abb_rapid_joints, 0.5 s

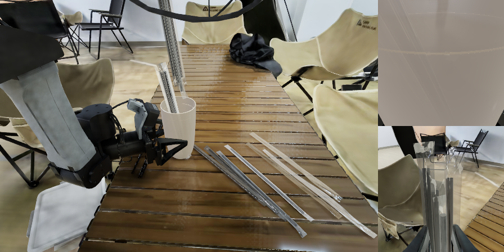R joints 44 110 105 0 0 0, 430 111 393, 71 70 -8, 70 -71 1, 21. L joints -11 127 39 80 48 5, 399 104 71, 50 -86 -9, -86 -50 2, 77. Camera 10 16 387, 80 11 -59, 12 -99 -2
T_ROB_R: MoveAbsJ [44.1,110.2,105.3,0.1,-0.4,-0.2], vmax, fine, tool0;
T_ROB_R: g_MoveTo 21.4;
T_ROB_L: MoveAbsJ [-11.1,126.8,38.9,80.0,48.5,4.9], vmax, fine, tool0;
T_ROB_L: g_MoveTo 76.9;

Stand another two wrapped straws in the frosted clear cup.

T_ROB_R: MoveAbsJ [44.7,107.8,86.8,17.5,-0.3,-0.3], vmax, fine, tool0;
T_ROB_R: g_MoveTo 20.1;
T_ROB_L: g_MoveTo 71.7;
